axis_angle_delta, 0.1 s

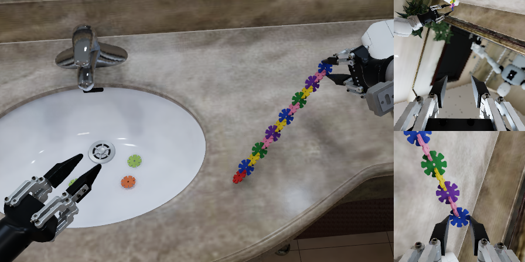R 720 -339 118, 65 34 -68, 60 32 73, 31. L 459 90 280, 72 -70 0, 64 66 -39, 44. Camera 82 -33 963, 52 -4 -85, -8 -100 0

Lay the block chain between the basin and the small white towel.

right position: 0.0 -1.5 -2.7; rotation: 0.37 0.75 -0.55 7.5; gripper: 1.8
left position: 0.0 0.0 0.0; rotation: 0.34 0.54 0.77 0.1; gripper: 4.4
